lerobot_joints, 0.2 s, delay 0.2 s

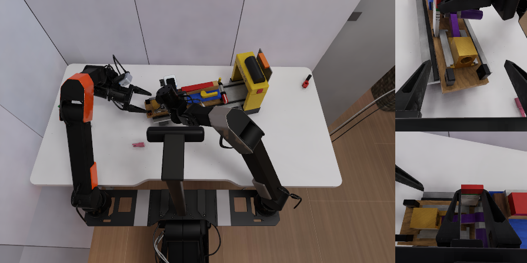R joints 54 125 -88 -5 -36 19, 402 51 122, 86 22 -46, 25 -97 0, 25. L joints -4 130 -98 63 -72 83, 364 146 98, -11 -94 -32, -97 2 25, 96. Camera -178 -37 896, 46 -2 -89, -1 -100 2
{"right_j1.pos": 54.0, "right_j2.pos": 124.6, "right_j3.pos": -88.3, "right_j4.pos": -5.1, "right_j5.pos": -35.9, "right_j6.pos": 18.6, "right_grip.pos": 26, "left_j1.pos": -4.0, "left_j2.pos": 130.1, "left_j3.pos": -98.1, "left_j4.pos": 63.0, "left_j5.pos": -71.8, "left_j6.pos": 83.1, "left_grip.pos": 99}

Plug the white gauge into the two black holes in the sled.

{"right_j1.pos": 54.0, "right_j2.pos": 124.8, "right_j3.pos": -88.2, "right_j4.pos": -5.1, "right_j5.pos": -35.8, "right_j6.pos": 18.6, "right_grip.pos": 0, "left_j1.pos": -4.0, "left_j2.pos": 130.1, "left_j3.pos": -98.1, "left_j4.pos": 63.0, "left_j5.pos": -71.8, "left_j6.pos": 83.1, "left_grip.pos": 100}
